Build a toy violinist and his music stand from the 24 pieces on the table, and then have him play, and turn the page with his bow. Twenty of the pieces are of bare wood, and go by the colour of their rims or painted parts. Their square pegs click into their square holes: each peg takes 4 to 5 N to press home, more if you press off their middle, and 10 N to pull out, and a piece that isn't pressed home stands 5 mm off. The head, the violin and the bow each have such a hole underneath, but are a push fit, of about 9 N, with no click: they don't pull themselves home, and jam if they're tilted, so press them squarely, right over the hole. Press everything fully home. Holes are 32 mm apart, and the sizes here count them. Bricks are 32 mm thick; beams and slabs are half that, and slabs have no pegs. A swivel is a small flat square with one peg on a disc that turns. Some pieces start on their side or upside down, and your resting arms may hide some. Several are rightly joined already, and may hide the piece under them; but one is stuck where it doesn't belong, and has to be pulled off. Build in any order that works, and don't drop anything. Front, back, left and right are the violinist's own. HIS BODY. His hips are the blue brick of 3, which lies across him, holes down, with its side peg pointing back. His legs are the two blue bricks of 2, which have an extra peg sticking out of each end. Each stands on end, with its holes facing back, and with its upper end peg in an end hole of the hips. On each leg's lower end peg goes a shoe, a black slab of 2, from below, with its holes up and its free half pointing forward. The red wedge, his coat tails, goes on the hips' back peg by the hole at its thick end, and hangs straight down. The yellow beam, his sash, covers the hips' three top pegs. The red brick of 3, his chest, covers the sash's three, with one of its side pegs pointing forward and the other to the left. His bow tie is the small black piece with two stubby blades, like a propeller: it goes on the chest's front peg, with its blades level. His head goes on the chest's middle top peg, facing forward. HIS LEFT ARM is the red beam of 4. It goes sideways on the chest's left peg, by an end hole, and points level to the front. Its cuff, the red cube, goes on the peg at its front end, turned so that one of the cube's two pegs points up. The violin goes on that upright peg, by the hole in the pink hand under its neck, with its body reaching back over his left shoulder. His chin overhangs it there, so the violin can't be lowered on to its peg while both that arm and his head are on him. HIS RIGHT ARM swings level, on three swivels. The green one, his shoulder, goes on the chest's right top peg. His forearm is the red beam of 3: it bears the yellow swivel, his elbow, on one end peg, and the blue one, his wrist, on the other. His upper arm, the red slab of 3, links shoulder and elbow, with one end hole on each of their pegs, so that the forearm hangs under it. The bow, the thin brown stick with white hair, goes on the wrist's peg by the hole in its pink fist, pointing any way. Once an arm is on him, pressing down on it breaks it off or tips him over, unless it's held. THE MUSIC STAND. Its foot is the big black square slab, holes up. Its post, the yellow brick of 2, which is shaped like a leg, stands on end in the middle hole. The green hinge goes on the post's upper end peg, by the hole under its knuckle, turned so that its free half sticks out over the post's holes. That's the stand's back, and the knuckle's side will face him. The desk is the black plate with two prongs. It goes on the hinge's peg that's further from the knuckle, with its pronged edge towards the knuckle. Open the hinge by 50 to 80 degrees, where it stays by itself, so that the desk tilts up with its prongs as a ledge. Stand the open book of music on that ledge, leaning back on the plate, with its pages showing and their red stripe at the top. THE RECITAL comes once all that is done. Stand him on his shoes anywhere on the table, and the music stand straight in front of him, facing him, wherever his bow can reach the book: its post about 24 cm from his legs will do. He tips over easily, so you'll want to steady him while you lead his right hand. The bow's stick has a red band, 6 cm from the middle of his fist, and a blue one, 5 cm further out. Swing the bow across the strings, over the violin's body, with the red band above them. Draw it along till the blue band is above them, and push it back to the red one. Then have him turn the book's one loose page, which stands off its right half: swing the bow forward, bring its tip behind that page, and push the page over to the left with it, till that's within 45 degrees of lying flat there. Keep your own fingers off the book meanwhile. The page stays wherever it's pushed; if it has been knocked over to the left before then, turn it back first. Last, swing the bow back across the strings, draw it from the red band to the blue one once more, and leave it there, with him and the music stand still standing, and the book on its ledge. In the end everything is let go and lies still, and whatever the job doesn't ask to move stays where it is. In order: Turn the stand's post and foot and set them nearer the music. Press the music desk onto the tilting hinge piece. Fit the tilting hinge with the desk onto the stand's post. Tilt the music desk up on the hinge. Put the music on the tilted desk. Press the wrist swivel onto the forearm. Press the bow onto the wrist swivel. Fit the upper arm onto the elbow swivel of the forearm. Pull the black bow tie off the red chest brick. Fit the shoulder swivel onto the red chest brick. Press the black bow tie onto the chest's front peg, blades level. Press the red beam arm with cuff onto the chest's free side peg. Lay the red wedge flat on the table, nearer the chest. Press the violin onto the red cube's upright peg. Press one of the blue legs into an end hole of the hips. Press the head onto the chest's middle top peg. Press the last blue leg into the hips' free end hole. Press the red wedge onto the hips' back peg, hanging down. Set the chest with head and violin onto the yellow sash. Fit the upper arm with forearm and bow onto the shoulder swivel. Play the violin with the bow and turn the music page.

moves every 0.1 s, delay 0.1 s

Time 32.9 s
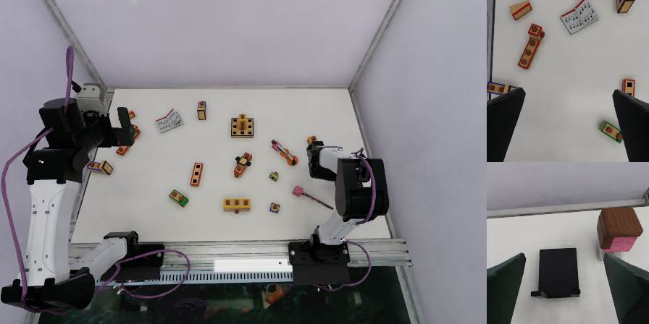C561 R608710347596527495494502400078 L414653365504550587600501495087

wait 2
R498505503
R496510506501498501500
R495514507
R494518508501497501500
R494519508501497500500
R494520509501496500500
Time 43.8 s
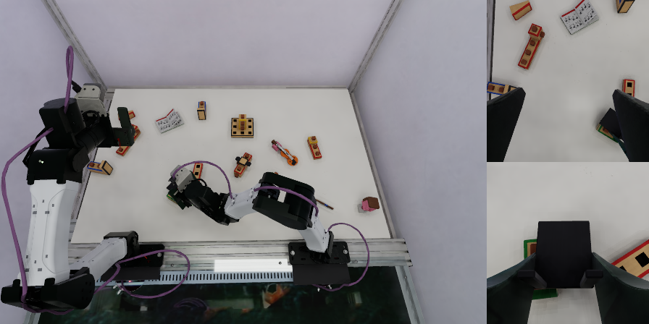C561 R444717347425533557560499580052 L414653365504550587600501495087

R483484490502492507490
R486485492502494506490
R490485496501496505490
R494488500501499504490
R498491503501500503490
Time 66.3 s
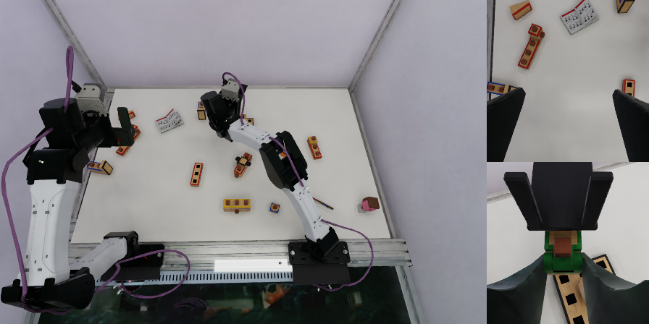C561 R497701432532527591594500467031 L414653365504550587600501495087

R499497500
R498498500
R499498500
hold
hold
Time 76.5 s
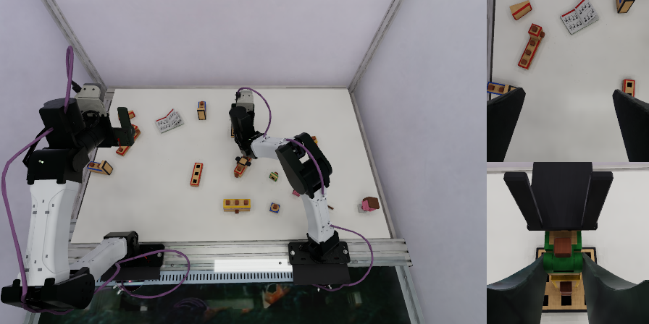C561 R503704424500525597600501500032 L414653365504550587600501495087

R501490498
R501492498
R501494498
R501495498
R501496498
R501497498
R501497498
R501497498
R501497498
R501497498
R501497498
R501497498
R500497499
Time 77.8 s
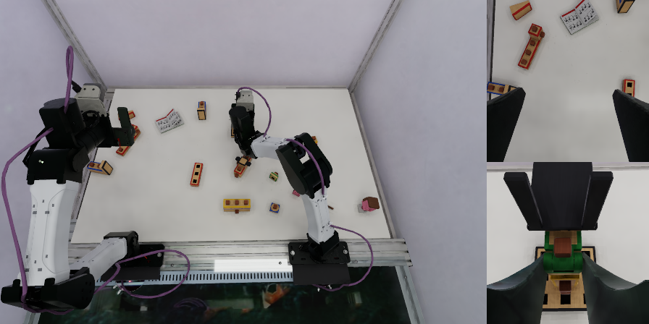C561 R504704423500526597600500500032 L414653365504550587600501495087

R500497500
R498491503503500503490
R498490503503500503490
R498491503503500503490
R498491503503500502490
R498491503503500502490
R498491503503500502490
R498498500503500502490
R497506498503501503490
R499520494499500500490
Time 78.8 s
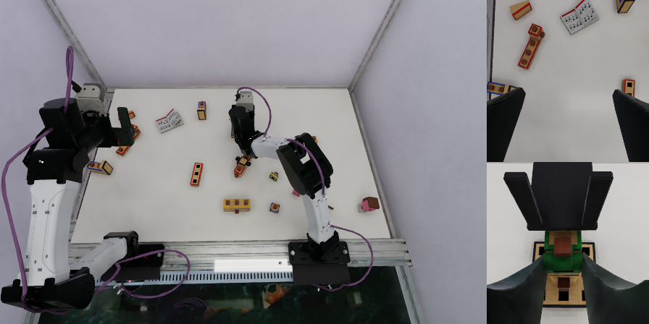C561 R504706422501529596600499500032 L414653365504550587600501495087

R503534489494500496490
R507548486489500493490
R507549486488500492490
R510561480484499489490
R513574474479498486490
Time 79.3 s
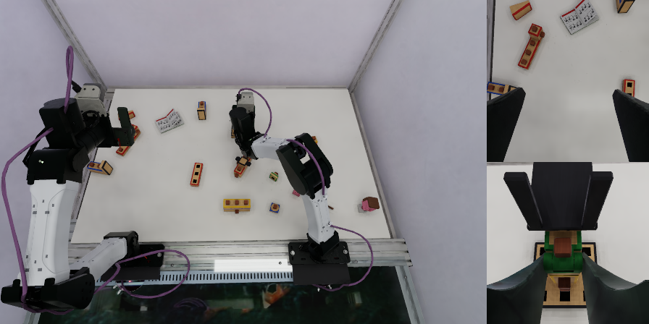C561 R504706422500528596600501499032 L414653365504550587600501495087

R513574474480498486490
R513571475480499486490
R513568477482499487490
R513567477482499487490
R512567477482499486490
R512567477482499486490
R513568477481499486490
R512568477481499486490
R516580471477498484490
R516580471477498484490
R516580471477498484490
R516579471477498484490
R516579471477499484490
R516579471477499484490
R517579471477499484490
R516579471477498484490
R516579471477498484490
R516579471477498484490
R516579471477498484490
R516579471477498484490
R516579471477499484490
R516579471477499484490
R500500500500500500490
hold
R500503499
R500505498
R500502498
R500498499
R500495499
R500492499
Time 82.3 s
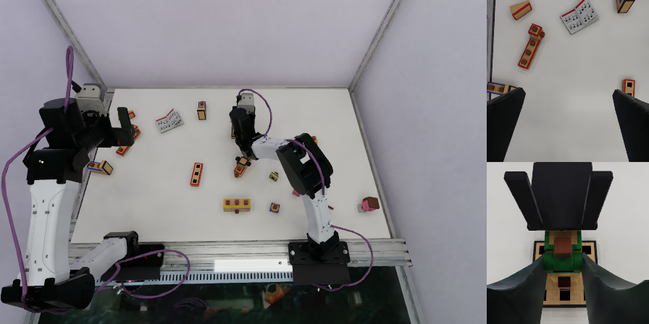C561 R504707422500529596600501500032 L414653365504550587600501495087

R496493502498503499490
R493493505499506499490
R490493510499512499490
R487494513501516499490
R490494512502514500490
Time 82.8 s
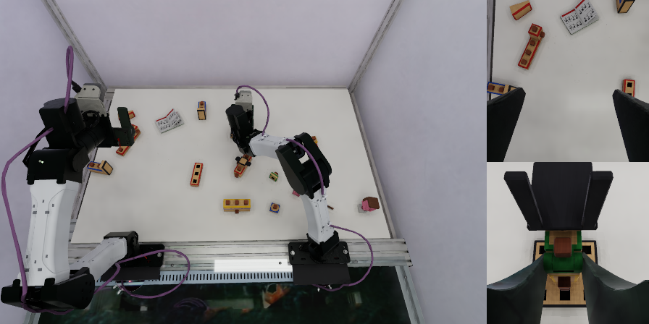C561 R503707423505533594600499495032 L414653365504550587600501495087

R494495511503515500490
R498495510502514500490
R498495512502515500490
R498495510503513500490
R498495508503513500490
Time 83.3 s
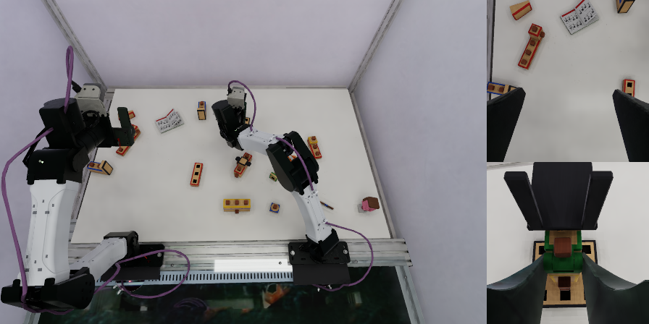C561 R498706426517533593598499483032 L414653365504550587600501495087

R498495508503513500490
R497495510503513500490
R499495507503510500490
R502495504503508499490
R503495502503506499490
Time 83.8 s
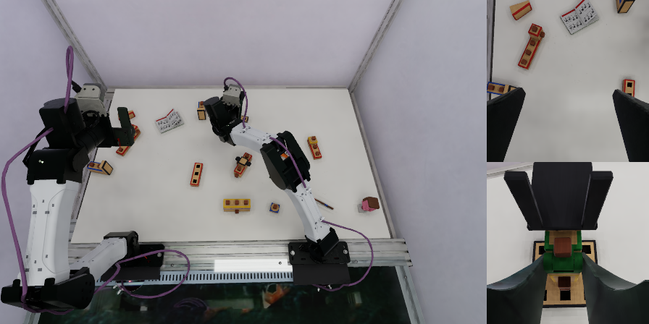C561 R496707429525533591596500473032 L414653365504550587600501495087

R503495502503505499490
R503495503503504498490
R503495503503504498490
R503495503503504498490
R503495503502503499490
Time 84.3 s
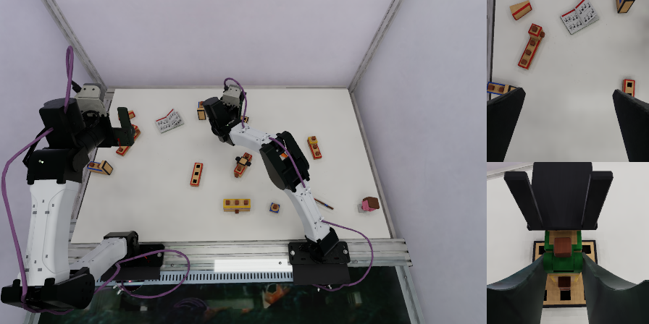C561 R497707428528533590596500471032 L414653365504550587600501495087

R502495502
R501495502
R500495501
R500495502
R499496501
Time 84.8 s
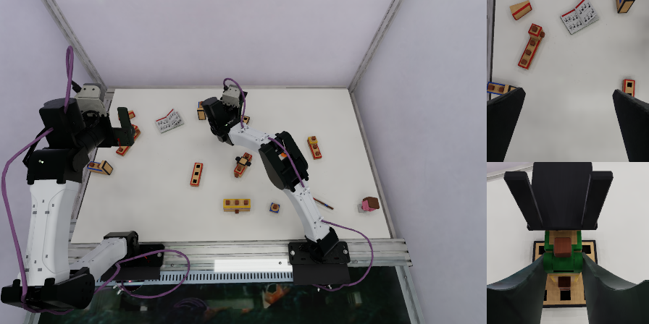C561 R497707429530532590595498469032 L414653365504550587600501495087

R499496501
R498496501
R499496501
R499496501
R499496501
R498496501
R498497502502500501490
R497498503503501502490
R497500503503501502490
R498502503503501502490
R499503503503501502490
R499503503
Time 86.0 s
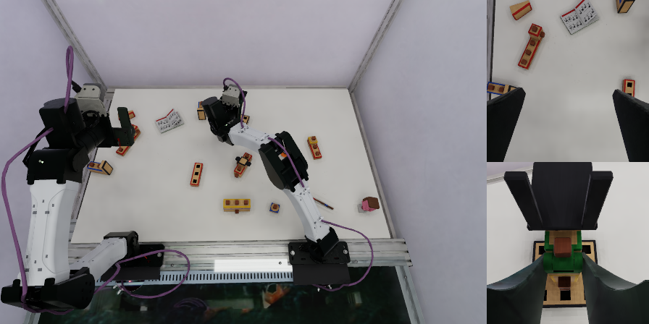C561 R497706429530531590595499469032 L414653365504550587600501495087

R500504502
R500505501
R500505501
R501505500
R501504500
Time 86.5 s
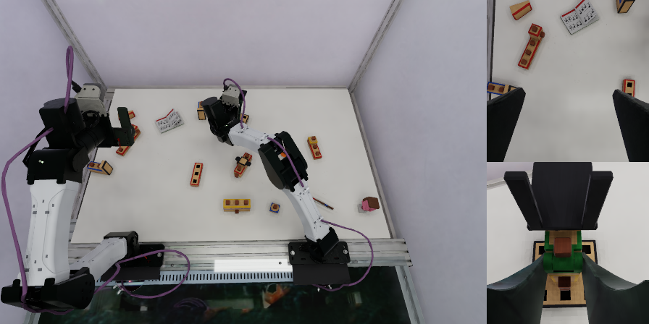C561 R497706430530529591595501468032 L414653365504550587600501495087

R501502499
R501502499
R501503498
R501503498
R501503498
R501503499
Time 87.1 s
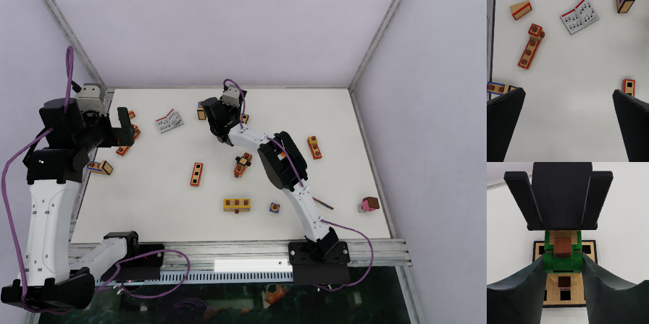C561 R497706430530529591595501468032 L414653365504550587600501495087

hold
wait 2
R502501500499500500523 L500511508498502502500
R503501500499500499523 L499523515496505504500
R503502500499500499522 L497532527493508506500
R501502499 L497537535492512507500
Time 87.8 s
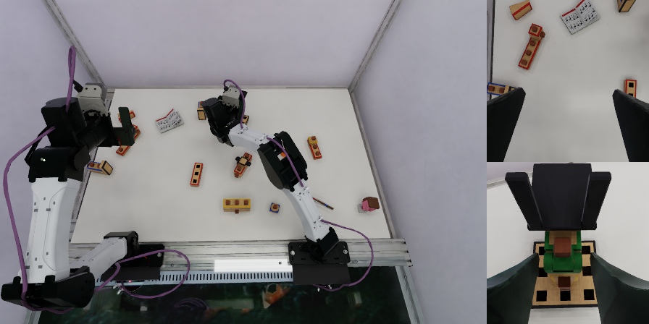C561 R497707430531529591595501468052 L414655366504552585600502494087

R501503499 L497533539492513507500
R500503498 L499528540494516507500
R500503499 L500524540495517507500
R500503498 L500517540497518506500
R498500495 L500511542499519505500
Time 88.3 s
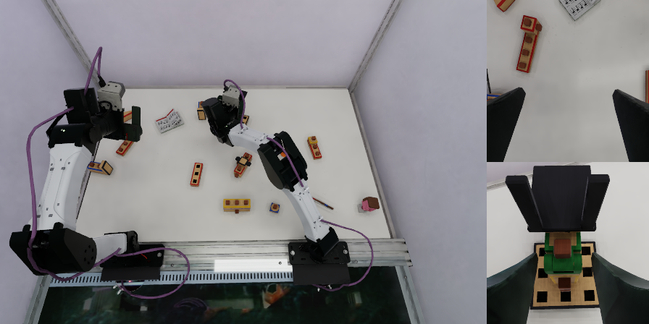C561 R497706430531528591595501467053 L411672380510566574598507481087

R496497492 L501509543500520504500
R495495490 L502508540500519504500
R496489488 L503512539499520503500
R494484485 L504515538499521503500
R495480485 L503513533499519502500
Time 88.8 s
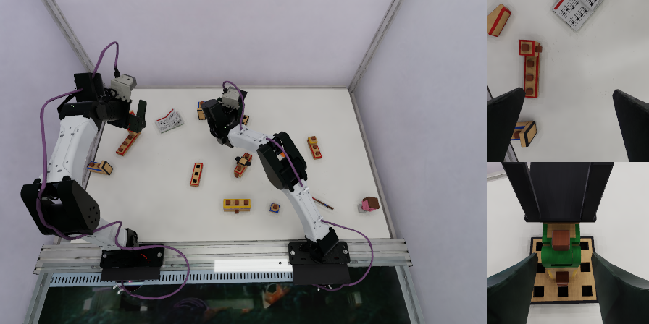C561 R497709428531530590595498468053 L410680395520571567592510463087

R495471485 L504517531498520501500
R496466484502501503500 L505520530497522500500
R497466486502501504500 L505517526497520499500
R497467483502501503500 L506522524497522498500
R496469481502501503500 L508526521496523497500
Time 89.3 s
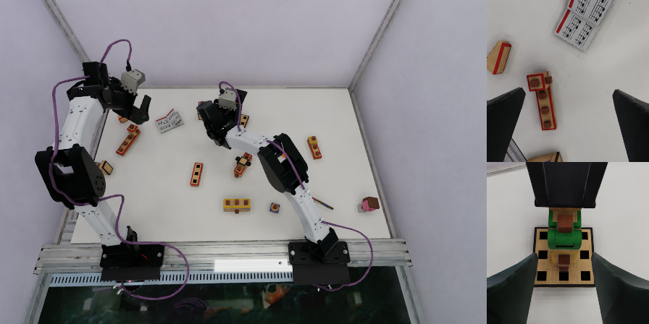C561 R494704423530531590595498469053 L409689409530574560583510445087

R498473483 L509521517497521497500
R498475485 L510525517497522495500
R499476488 L512529514496523494500
R501479490 L511523512497521494500
R502471486 L513529509497521493500
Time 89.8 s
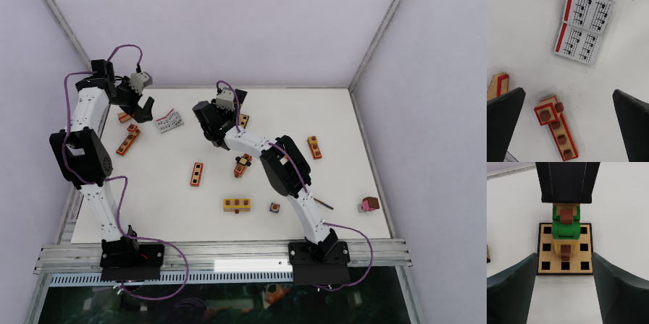C561 R493700419530530590595498469053 L410700419543576550569508428087

R503461482 L515534504497522492500
R504456481 L515530503498520491500
R511448484502501504500 L515528500498517492500
R519447489502500505500 L516525496498513492500
R525447492502500505500 L517521496499511493500
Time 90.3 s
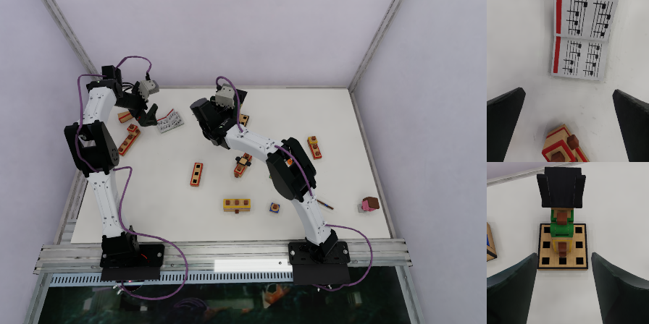C561 R493690415529530591595499469053 L412714424554575538555503416087

R521459494501499504500 L515513497500508494500
R524462500501496508500 L513508497500506494500
R525465503501492512500 L509504496500504494500
R523470504500490513500 L510503494499504494500
R522463508502487518500 L509504493498504494500
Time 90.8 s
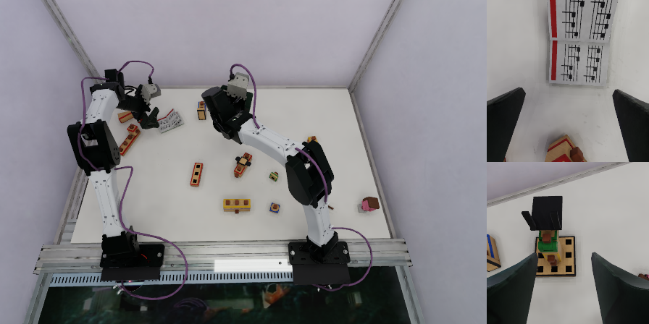C561 R503677414527531591595507470053 L413718425557574537551504414087

R518460510504484523500 L510504492497504495500
R515466511503481525500 L508505492497503495500
R512470512502480526500 L506505492496502496500
R506474512501479527500 L504505493497501498500
R501479511500478527500 L502504495
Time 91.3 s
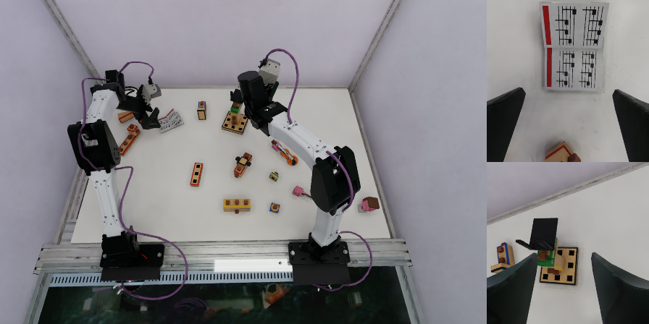C561 R515668418509534593594528480053 L415718424561571535548502412087

R498484509499477527500 L500502497
R497484508499477527500
R496484506498477527500 L499498501
R494482505499477528500 L499498501
R493483506498476528500 L499498501
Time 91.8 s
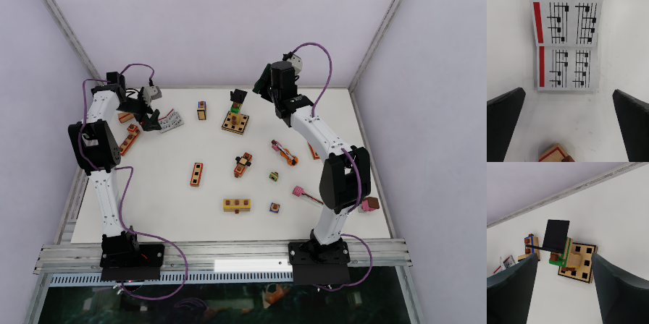C561 R522668424484539591585552493053 L415719423562571533548500412087

R492486507498476528500 L499498501
R491491508497476527500 L499498501
R490495510496475527500 L499498501
R489494511496475527500 L499498501
R489490510497475527500 L499498501
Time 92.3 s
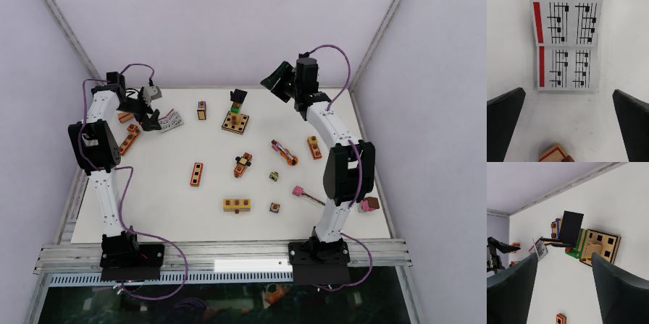C561 R526671428457538582567574501053 L415719423562571533548500412087

R490489509497475527500 L500498501
R490490507497475527500 L499498501
R491492507497475526500 L499498501
R492495506497475526500 L499498501
R493496505496475525500 L500498501
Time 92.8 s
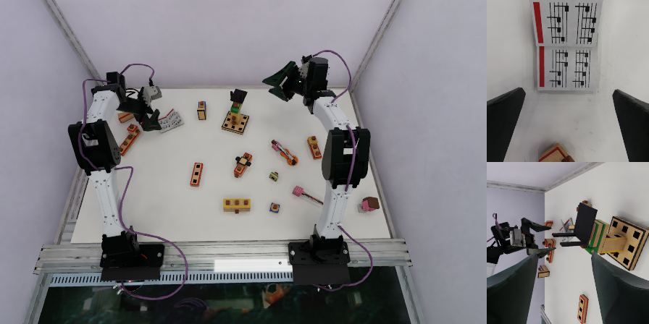C561 R527676433432530567543590504053 L415719423562571533548500412087

R493498504496474525500 L499498501
R493500503496474525500 L499498501
R494502503496475524500
R492506501496476522500 L499498501
R490507501497477520500
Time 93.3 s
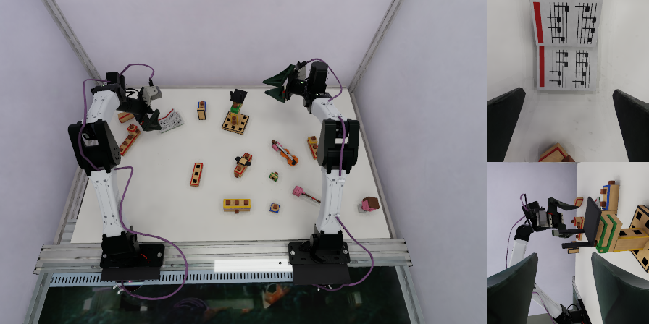C561 R525684439414513549515599500053 L415719423561571533548500412087

R487511502499481515500 L500498501
R486513502501485510500 L500498501
R485513501502489505500 L500498500
R486508500503491503500 L500498500
R483504498504492502500 L500498500
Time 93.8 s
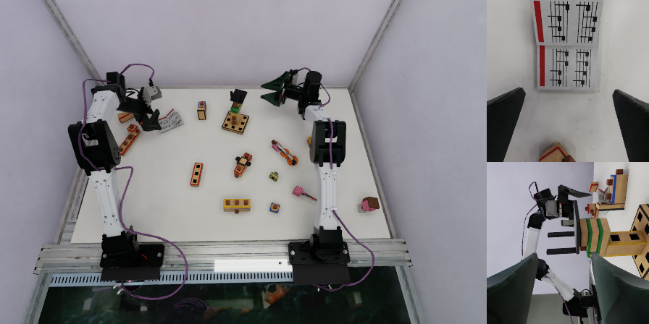C561 R523695444408502538500600496053 L415719423561572533548500412087

R482501497504493502500 L500498500
R484502497503494501500
R486502498502495501500
R488502499502496500500
R489501499502496500500
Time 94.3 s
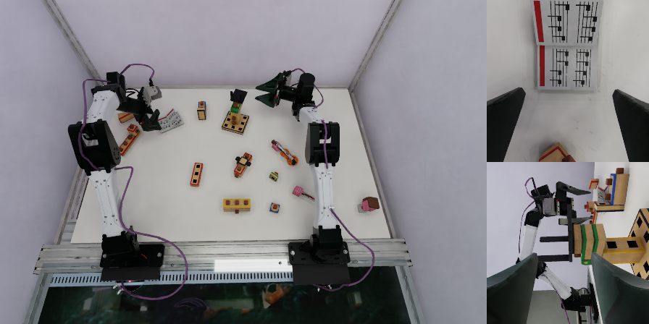C561 R517697444406500535499600497053 L415719423561572533548500412087

R490502499502497500500
R489503500501497500500
R491503500 L500498501
R493502500 L500498501
R495501500 L500497501
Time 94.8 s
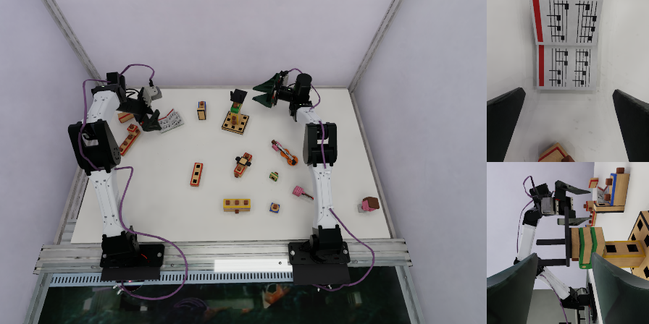C561 R515698444406500534499600498053 L415720423561572533548500412087

R497500500 L500497501
R497500499 L500498501
R497501499
R497501499
R497502498
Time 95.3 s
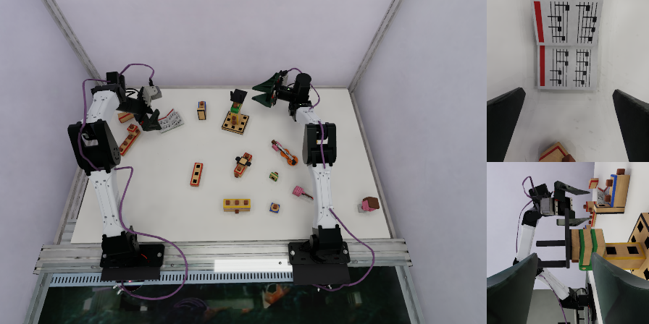C561 R514698445406500534499600499053 L415719423561572534548500412087

R498501497
R499500497
hold
hold
hold
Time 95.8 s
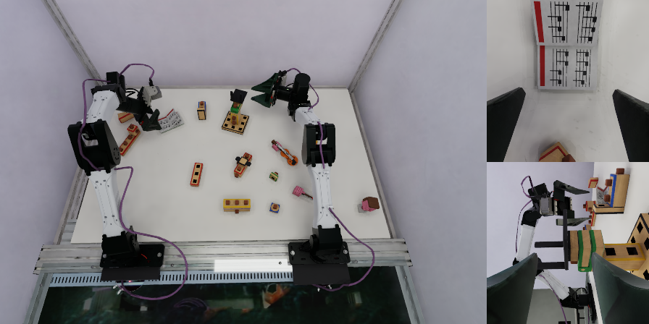C561 R514699445406500533499600498053 L415719423561572534548500412087

hold
hold
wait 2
R494500501502499501500 L501506502
R487500501503498501500 L501513504
R482500502503498501500 L502518504
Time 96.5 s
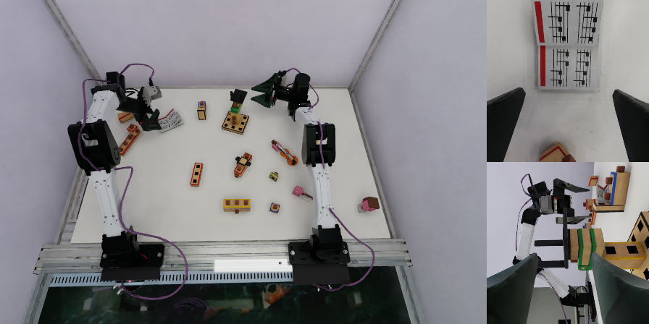C561 R513699444405500532499600498053 L415719423561572534548501412087

R479500501503499500500 L503522503
R481499501 L503527501
R488497502 L504527498496500500500
R493497505 L504528497495500500500
R495497507 L505531495494500499500
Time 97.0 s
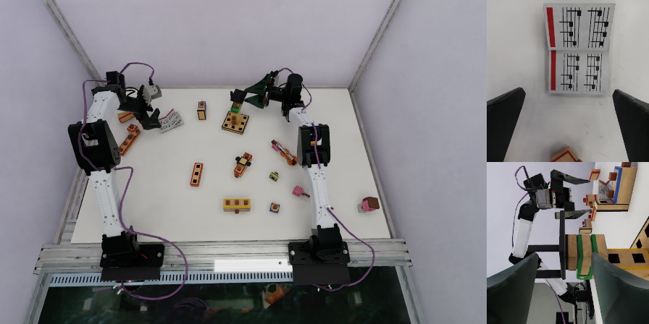C561 R506699443404499528499600500053 L415719426560570538548505412087

R493498508501503500500 L505533494494499499500
R491499508501503500500 L505536494493499499500
R490502507 L505536494493499499500
R492503506 L504530496494500500500
R496503506 L504530495494500500500
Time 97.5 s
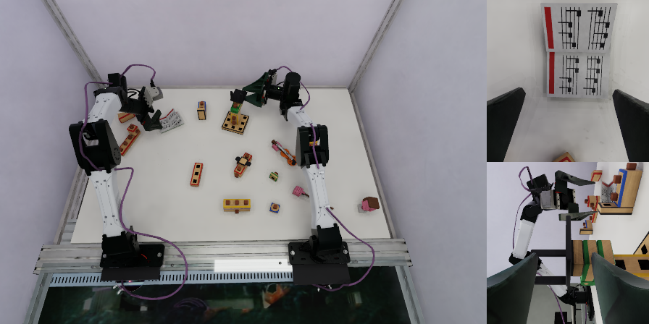C561 R504698443404499528499600501053 L415721426560570538548506413087

R499501507501503500500 L503530493493500500500
R500501506501503500500 L503530493493500499500
R500501506501503500500 L503530493493500499500
R500502505 L503531493493500499500
R500501504 L503528493493500499500
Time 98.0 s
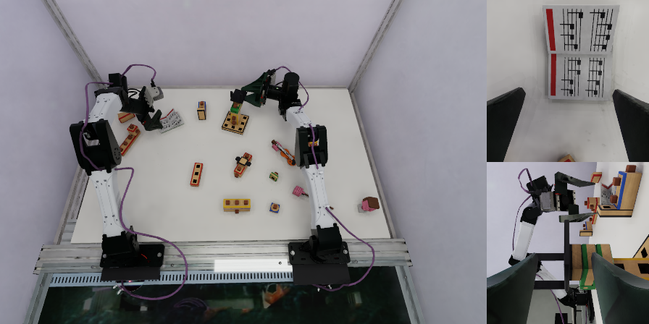C561 R503698444404499529499600501053 L415723427560570538548506413087

R500501502 L502520494495500500500
L501507497
L500498499
L500498499
L500498499
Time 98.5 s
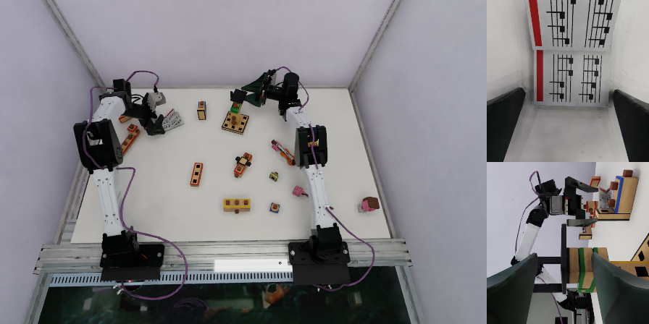C561 R503699445405499530499600501053 L416729425561572534549500413087

hold
hold
hold
hold
hold
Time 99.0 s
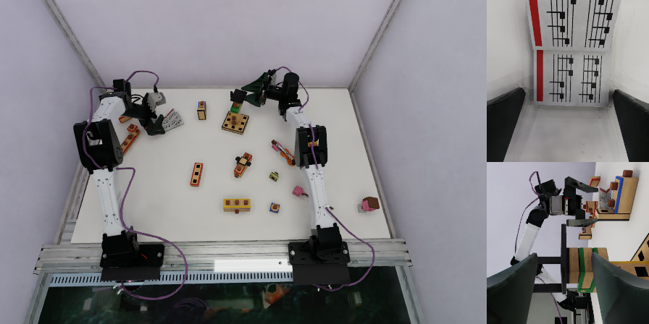C561 R503699445405499530499600501053 L416729425561571534549500413087

hold
hold
R500499500500500500460 L500499499
R499499500500500500460 L500500498
R499499500500500500460 L500500498500500500460
R499499500500500500485 L500500498500500500460
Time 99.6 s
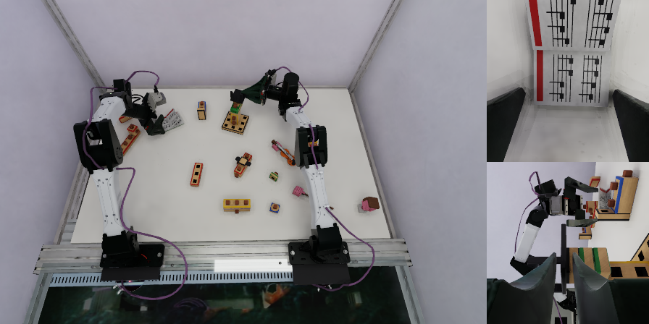C561 R503699445405499530499600501013 L416729424561572534549500413082

R500499500500500500491 L499499500500500500460
L498499501500500500460
L498499501500500500460
L498499501500500500460
R499495498507500498496 L498499501
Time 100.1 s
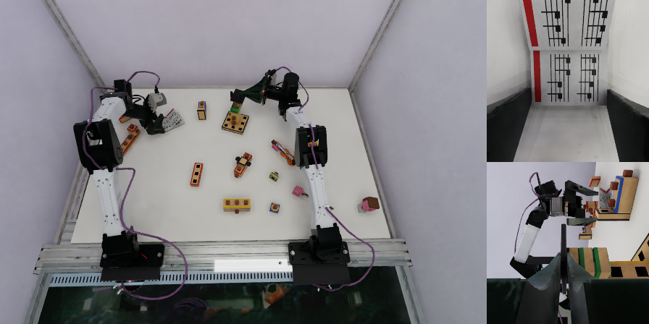C561 R503699445405499530499600501005 L417729424561572534548500413072

R499490496513500496496 L498499501
R498486494520500494496 L498494501
R497483492525500492496 L498489501
R497482490528500492496 L499483502
R496482489528500491496 L499477503
R496482488529500491496 L500471504
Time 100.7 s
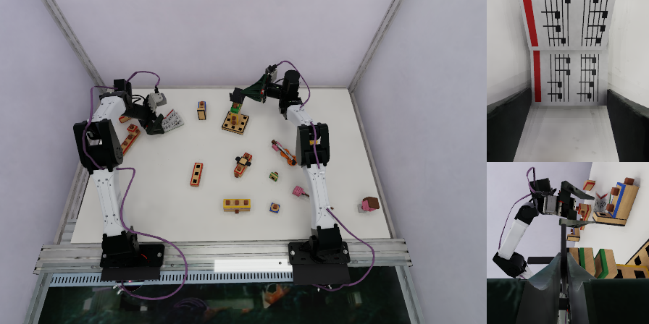C561 R503695444405499531505598518005 L416729423560574532548499412072

R495483487529499491496 L501465506503500498490
R495484486529499491496 L501468508505500498490
R495485486529499491496 L502474507505500497490
R495486485529499491497 L502480506505500497490
R494487485529499491497 L502480507505500497490
